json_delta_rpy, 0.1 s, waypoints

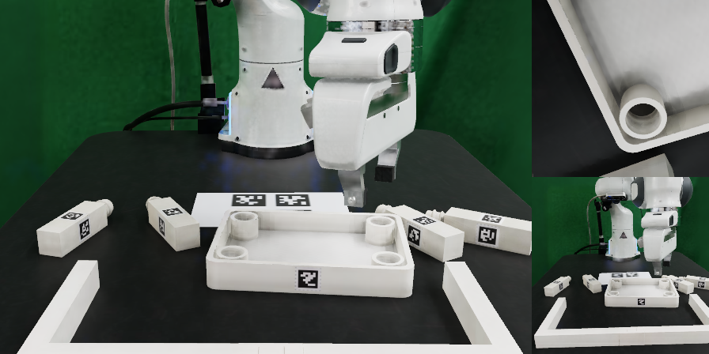R 516 60 111, 7 2 -100, -86 51 -4, 80. Camera 1109 -85 315, -95 6 -31, 7 100 0

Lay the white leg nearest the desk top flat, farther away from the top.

{"arm": {"position": {"x": -1.7, "y": 4.1, "z": 0.0}, "rotation": {"roll": 0.0, "pitch": 0.1, "yaw": -1.4}, "grip": 0.60}}
